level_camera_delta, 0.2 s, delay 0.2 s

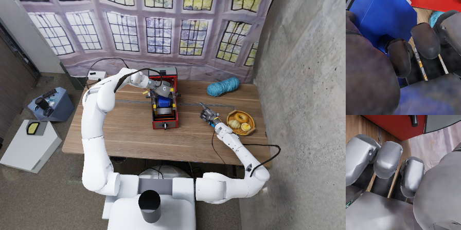R 214 1176 789, -83 -17 54, -12 -88 -46, 83, tips -57 -118 237, -55 -218 237, -15 -137 142, 7 -135 145, 23 -142 130. L -40 1064 788, -4 88 46, 100 0 8, 68, tips -45 127 233, -46 213 233, -12 139 145, 10 140 147, 28 145 133. Camera 1350, 2 86 52, 100 -2 0

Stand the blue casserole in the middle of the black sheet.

R500500500500500500503t500500500i500500500r500500500 L499509527500500500456i500500500m500500500
